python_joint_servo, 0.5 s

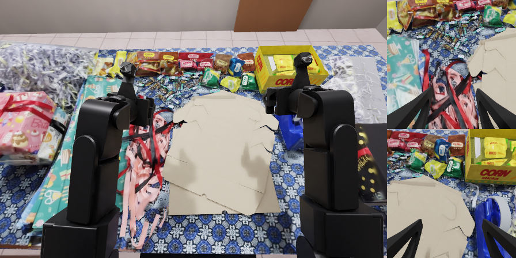R joints -7 8 -1 -115 -10 2 75, 549 -221 174, 72 6 -69, 9 -100 0, 79. L joints 4 -5 -5 118 9 -4 -76, 522 167 167, 69 -15 -70, -21 -98 0, 59. Torso joints 32. Base. Camera 220 24 557, 50 0 -87, 0 -100 0
right.servo_j([-0.123, 0.135, -0.010, -2.002, -0.169, 0.031, 1.311])
right.gripper.move(0.079)
left.servo_j([0.068, -0.091, -0.079, 2.061, 0.158, -0.068, -1.332])
left.gripper.move(0.059)
torso.move(0.032)
base.move(0.000, 0.000, 0.000)

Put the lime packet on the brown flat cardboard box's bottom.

right.gripper.move(0.080)
base.move(0.018, 0.000, 0.000)
